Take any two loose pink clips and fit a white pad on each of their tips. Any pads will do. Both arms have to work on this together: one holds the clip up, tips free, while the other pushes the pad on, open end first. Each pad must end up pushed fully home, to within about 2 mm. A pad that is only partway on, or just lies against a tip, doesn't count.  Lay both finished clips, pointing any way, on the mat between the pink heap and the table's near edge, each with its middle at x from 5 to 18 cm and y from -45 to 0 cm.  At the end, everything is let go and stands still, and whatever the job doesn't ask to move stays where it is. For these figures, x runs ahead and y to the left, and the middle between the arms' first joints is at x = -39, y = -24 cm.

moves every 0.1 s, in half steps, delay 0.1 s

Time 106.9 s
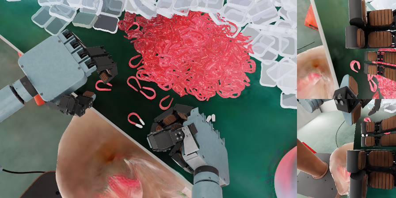C571 R506675291414551493463429440018e544637179 L478683322518598501554489583033e379646249

L500516531e504510527
L500508516e503504516
hold
hold
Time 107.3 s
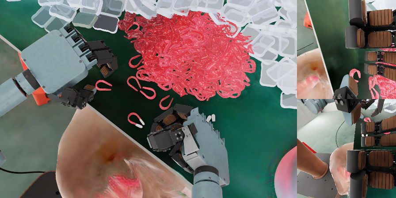C571 R506675291414551493463429440018e544637179 L477685326518598501554489583033e380647253

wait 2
L500502500
L500504500
L500504500
L500504500
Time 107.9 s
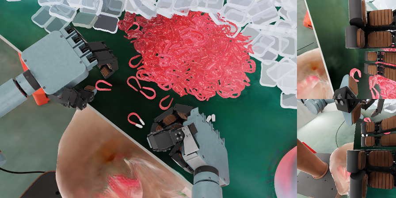C571 R506675291414551493463429440018e544637179 L478686326518598501554489583033e380647253

L500506500
L500506500
L500504500
L500504500
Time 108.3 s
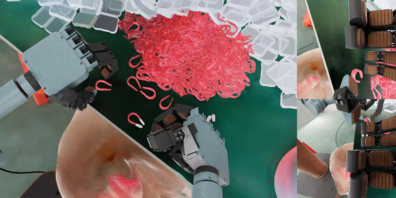C571 R506675291414551493463429440018e544637179 L478687325518598501554489583033e380647253

L500504500
L500506500
L500506500
L500504500
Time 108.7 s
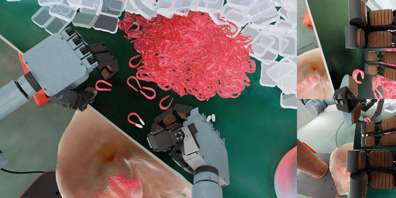C571 R506675291414551493463429440018e544637179 L478687325518598501554489583033e381647254

L500500500
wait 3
L500502500
L500502500
hold
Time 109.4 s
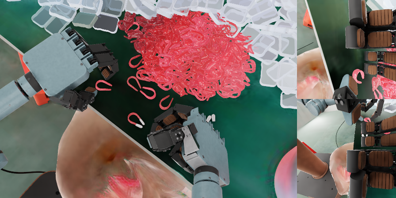C571 R506675291414551493463429440018e544637179 L478688325518598501554489583033e381647254

hold
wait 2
L498504501500500500480
L498506501500500500480
L501504502
